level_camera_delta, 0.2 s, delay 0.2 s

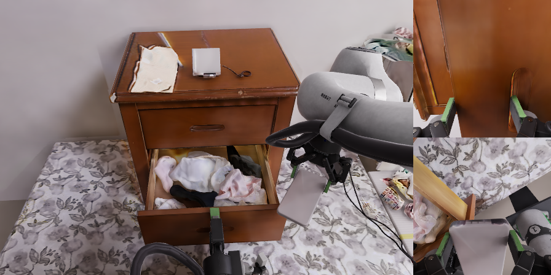R 257 616 486, -14 97 -20, 83 1 -56, 76. L 11 708 439, -6 -1 100, -1 100 1, 73. Camera 942, -1 68 73, 100 1 0

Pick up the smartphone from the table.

R460488484499511499459 L500498478498502499460
